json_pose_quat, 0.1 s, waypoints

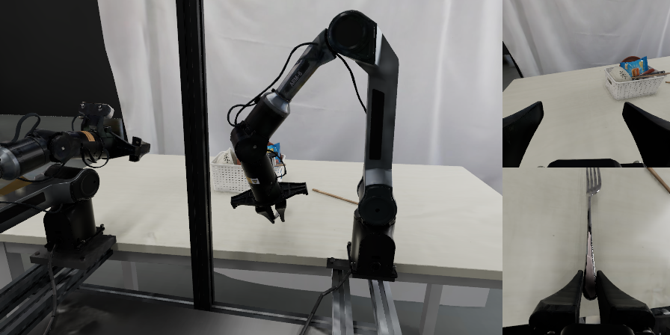R 119 -113 57, 43 -23 -87, 0 -97 26, 16. L 182 262 194, 96 -18 -22, -20 -98 -9, 100. Camera -616 -167 413, 94 14 -31, 15 -99 0
{"right": {"position": [0.119, -0.113, 0.057], "rotation": [0.128, 0.967, 0.028, 0.218], "gripper": 0.016}, "left": {"position": [0.182, 0.262, 0.194], "rotation": [0.028, 0.774, -0.106, 0.624], "gripper": 0.100}}

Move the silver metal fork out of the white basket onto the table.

{"right": {"position": [0.118, -0.112, 0.040], "rotation": [0.129, 0.966, 0.031, 0.221], "gripper": 0.000}}
